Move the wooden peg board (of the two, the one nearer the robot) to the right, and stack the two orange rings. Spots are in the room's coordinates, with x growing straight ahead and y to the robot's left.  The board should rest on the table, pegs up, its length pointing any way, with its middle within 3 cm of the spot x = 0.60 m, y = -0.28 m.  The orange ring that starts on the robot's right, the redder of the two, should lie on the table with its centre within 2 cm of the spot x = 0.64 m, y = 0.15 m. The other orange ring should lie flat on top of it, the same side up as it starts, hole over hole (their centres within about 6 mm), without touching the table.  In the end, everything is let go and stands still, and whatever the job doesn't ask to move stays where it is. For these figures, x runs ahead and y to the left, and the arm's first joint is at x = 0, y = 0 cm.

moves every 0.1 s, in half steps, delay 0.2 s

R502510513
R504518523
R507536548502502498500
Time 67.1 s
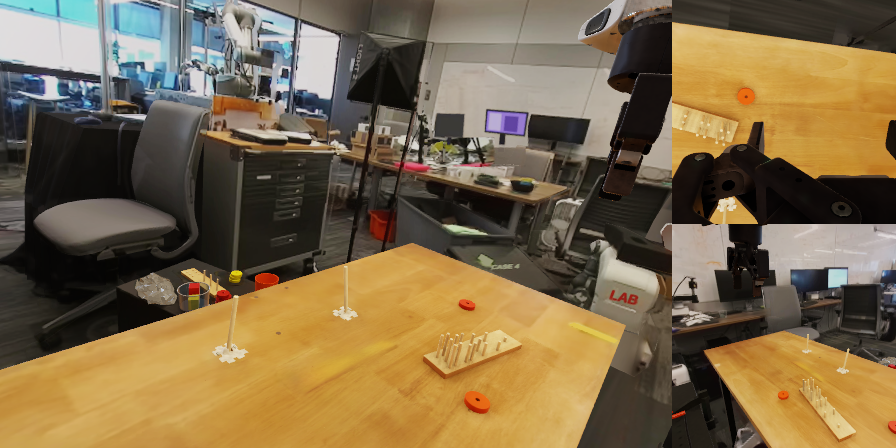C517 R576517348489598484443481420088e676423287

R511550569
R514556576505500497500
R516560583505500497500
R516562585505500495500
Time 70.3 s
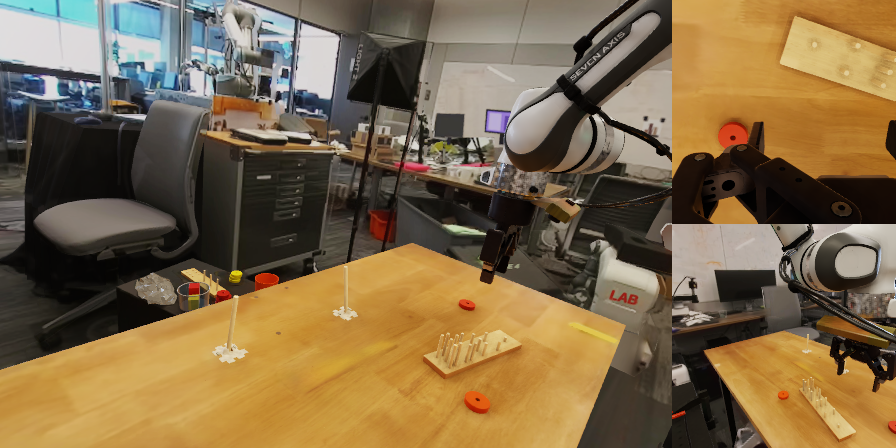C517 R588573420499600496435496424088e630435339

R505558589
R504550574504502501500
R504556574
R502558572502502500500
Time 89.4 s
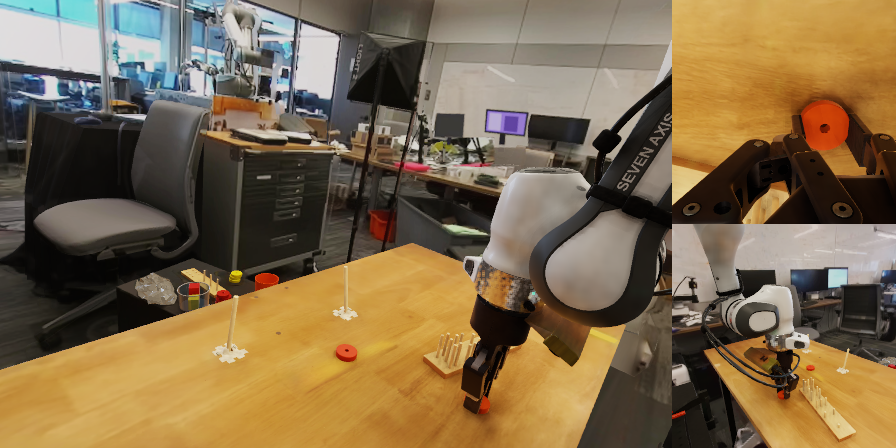C517 R568599368500600500434500425036e613439327

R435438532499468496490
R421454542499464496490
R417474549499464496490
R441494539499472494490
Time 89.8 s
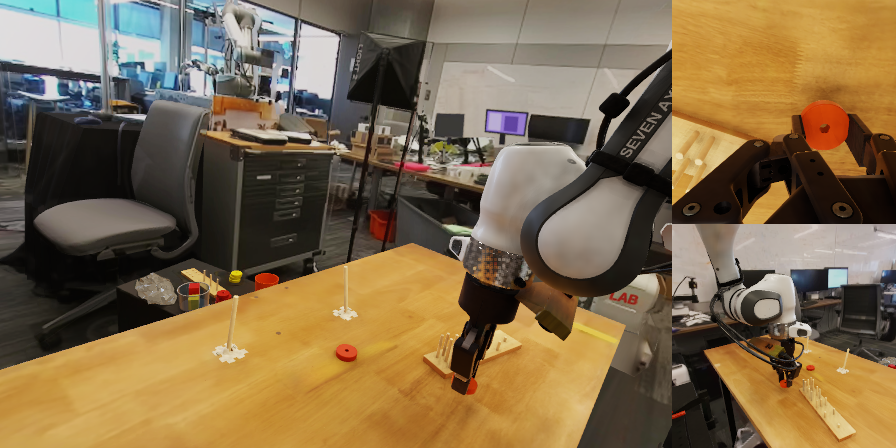C517 R560591370498600500441499419035e615436325

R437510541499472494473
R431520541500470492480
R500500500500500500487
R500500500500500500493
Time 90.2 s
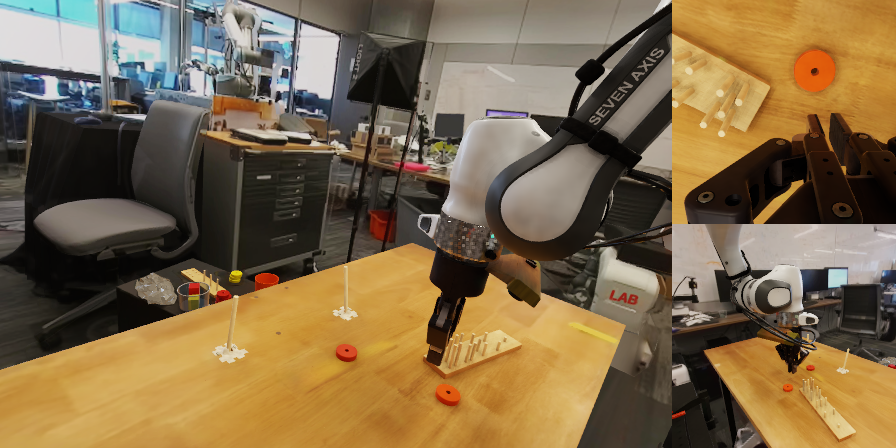C517 R550586374497600500453499412010e615437326

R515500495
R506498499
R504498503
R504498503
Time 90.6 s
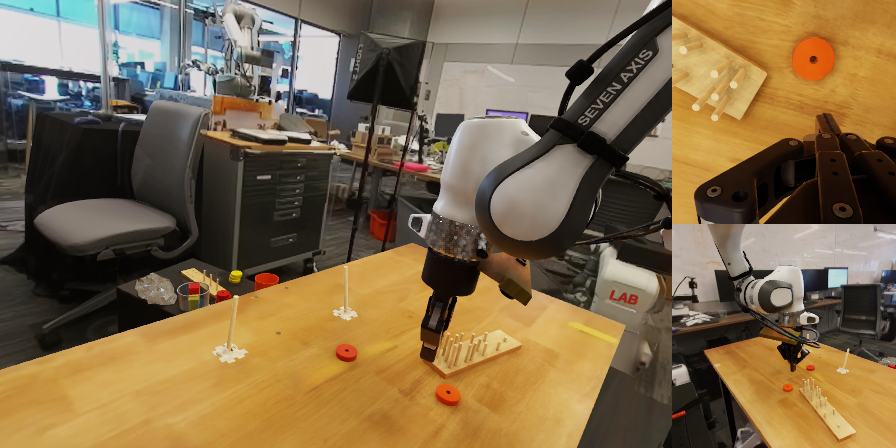C517 R548587374497600500455499411000e614438326

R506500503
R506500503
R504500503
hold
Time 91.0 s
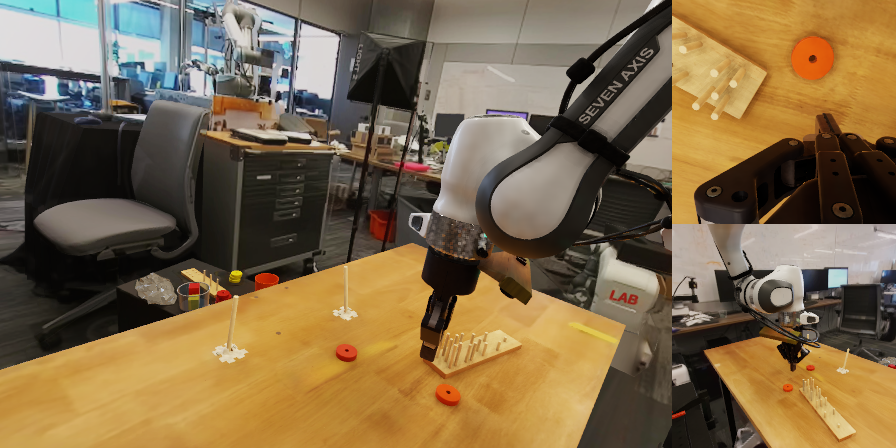C517 R548586374497600500455498411000e614437326

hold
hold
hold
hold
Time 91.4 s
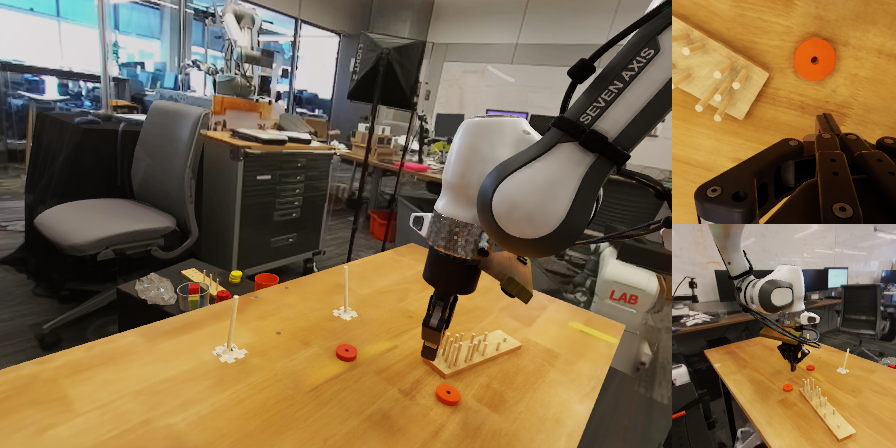C517 R549586374497600500455498411000e614437327

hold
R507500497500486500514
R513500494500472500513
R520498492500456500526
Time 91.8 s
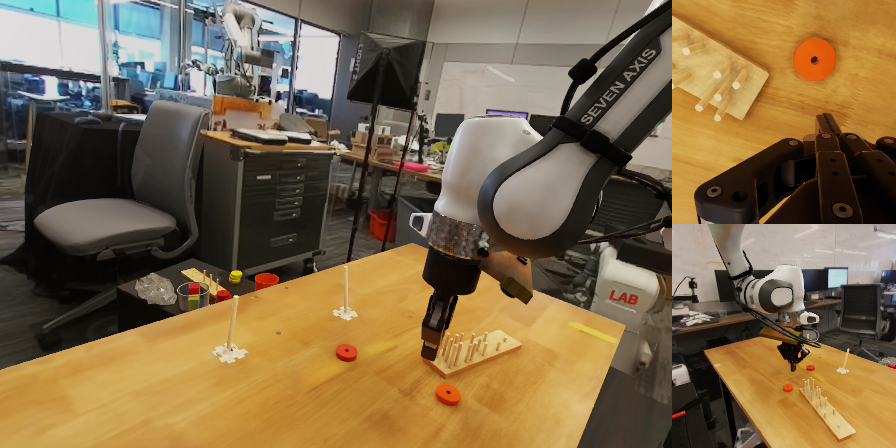C517 R549586374497600500455499411002e614437327

R524498492500448498517
R526496493500444498530
R526496493500444500522
R524498490500442500529
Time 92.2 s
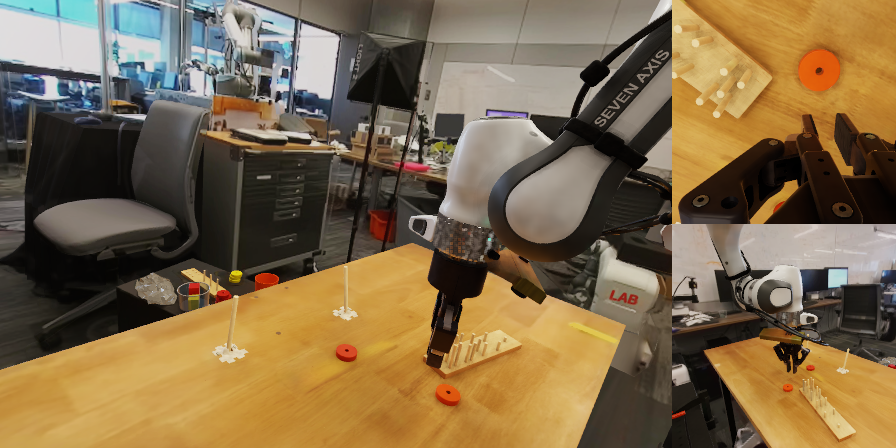C517 R551587373498600500473499404025e616437327

R526500493500442500520
R524504492500442500527
R522506492500442500518
R520512494500442500522
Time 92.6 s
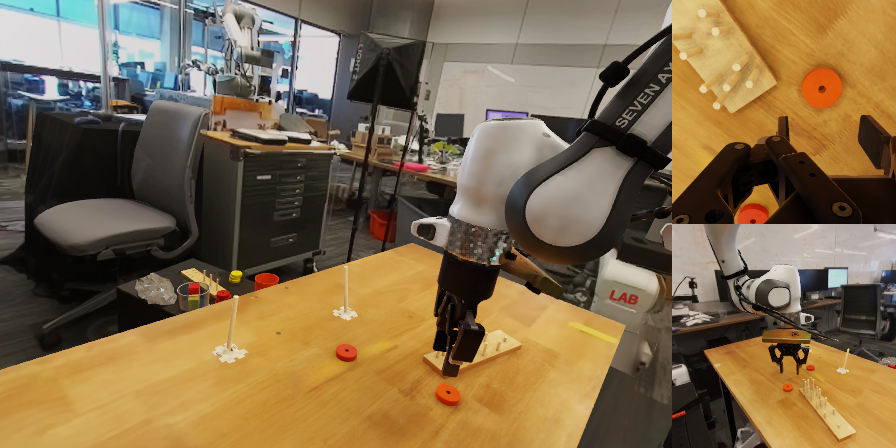C517 R554587372499600500499500400057e618435328

R517516495500442500516
R513520498500442500508
R508524500500442500500
R504528503500442498500
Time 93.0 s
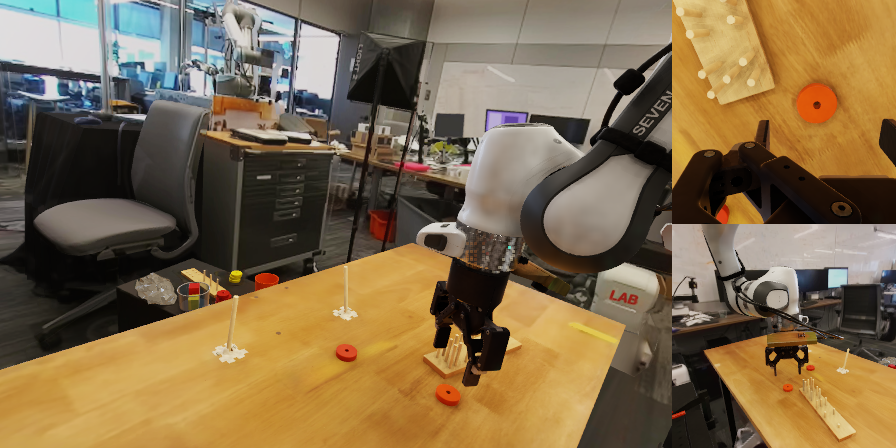C517 R557588370499600500527500404080e620435330

R499534504500442498500
R495542505500456500500
R493546507498470500500
R493546507498482500500
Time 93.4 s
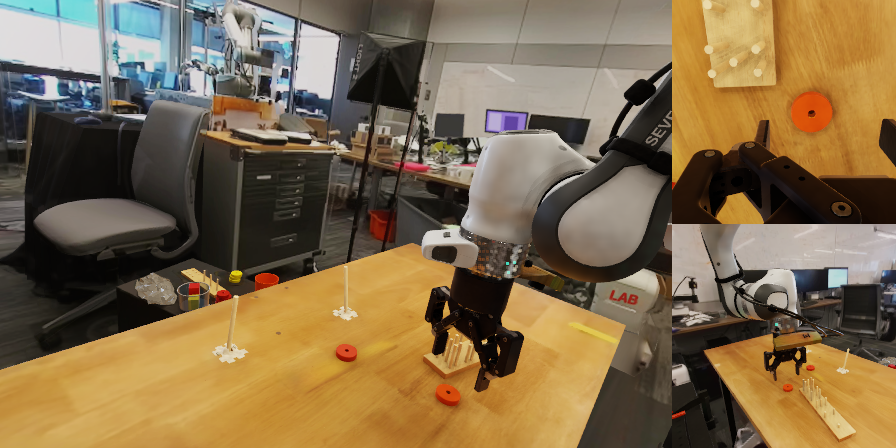C517 R559590370500600501551500414080e620436331

R492542509498488500500
R488538512500490502500
R487536514500492502500
R489536514500494500500
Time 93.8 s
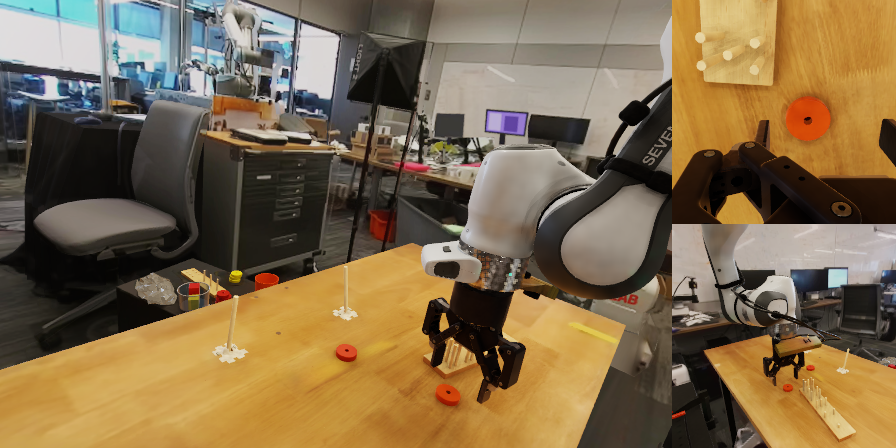C517 R560594369500600500558500419080e618438333

R491534515
R491530517
R491524517
R490520518
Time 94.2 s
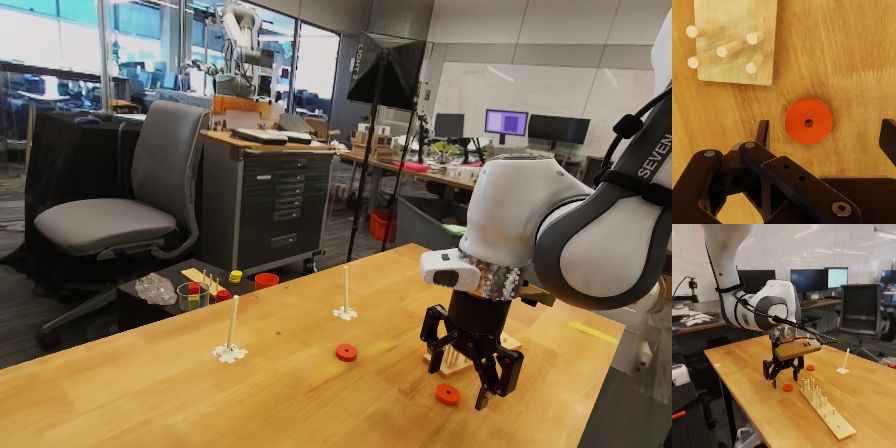C517 R559597368500600500559500419080e617439334

R492518519
R493516517
R493516517
R495516515
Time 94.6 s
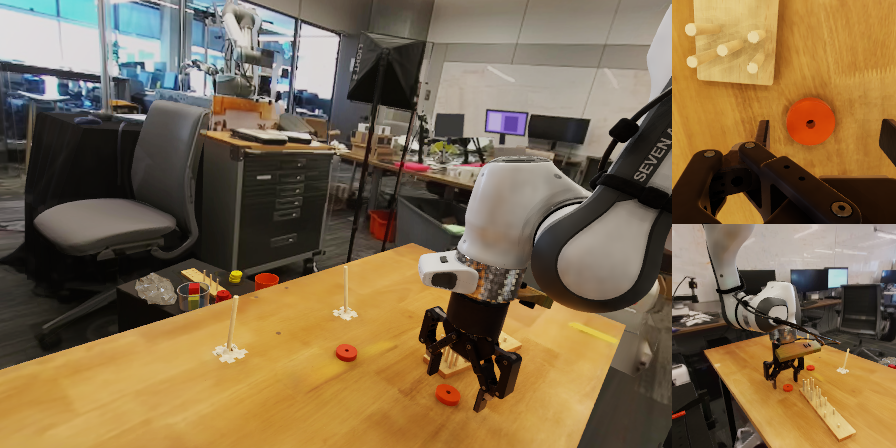C517 R559597368500600500559500419080e616440335

R496514509
R497508504
R496502499
R496498497
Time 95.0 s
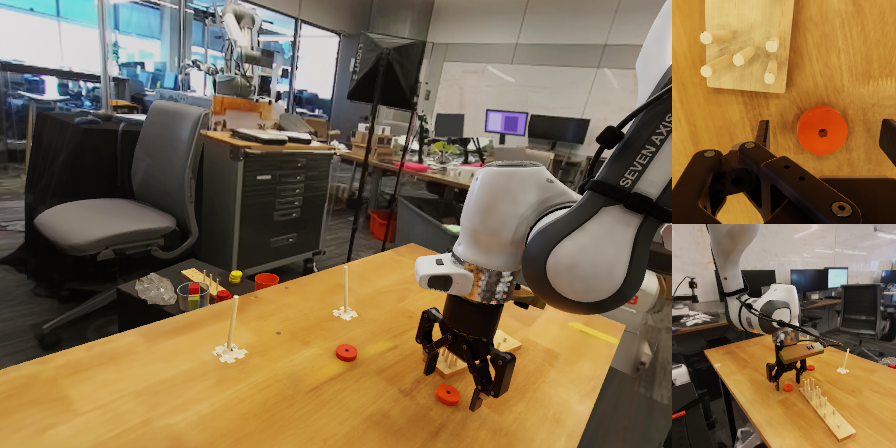C517 R559599371500600500560500420080e615442336

R498496498
R502496498
R502496498
R504496499
